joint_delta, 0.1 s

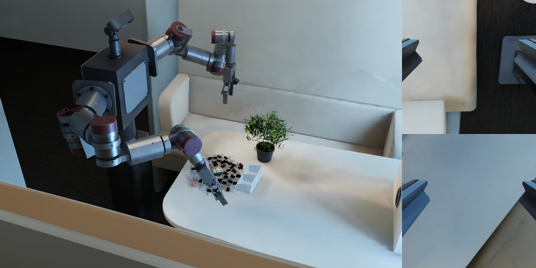R joints 13 39 -10 -84 95 61 16, 518 -299 151, 36 27 -89, 56 -83 -3, 82. L joints 36 48 -65 -114 -80 130 -68, 311 463 109, -1 -1 -100, -2 -100 1, 82. Camera 858 -1477 1267, -28 78 -56, 94 34 0

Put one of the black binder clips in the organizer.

R445633603590389578581500 L499503503500503499499500
